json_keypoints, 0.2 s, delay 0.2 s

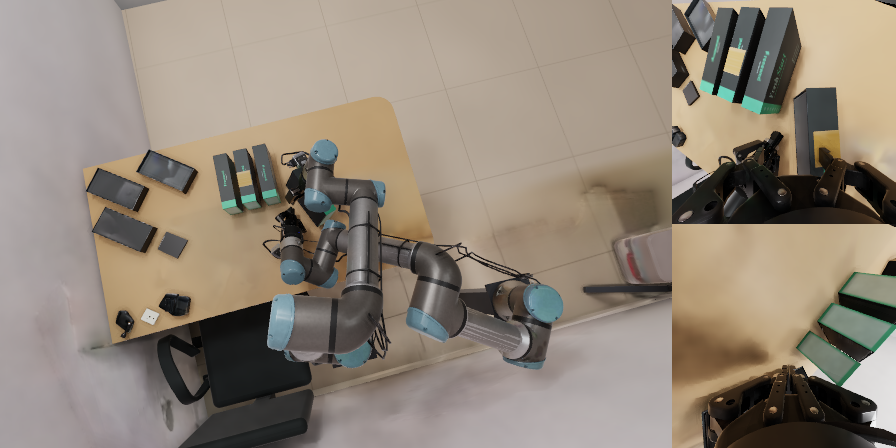R 497 413 46, 79 -7 -61, 53 59 61, 6. L 519 358 126, -12 30 -95, 34 -88 -33, 87. Camera 167 325 1441, 17 -4 -98, -22 -97 0
{"right": {"points": [402.8, 422.3, 119.3, 490.1, 405.5, 37.6, 504.1, 421.0, 53.6]}, "left": {"points": [532.7, 321.1, 239.9, 536.9, 310.4, 109.0, 500.6, 405.0, 143.9]}}

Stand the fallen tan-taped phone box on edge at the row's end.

{"right": {"points": [402.8, 422.3, 119.4, 490.2, 405.7, 37.9, 504.0, 421.0, 53.6]}, "left": {"points": [534.6, 317.7, 239.6, 538.5, 307.5, 108.6, 502.2, 402.3, 144.3]}}
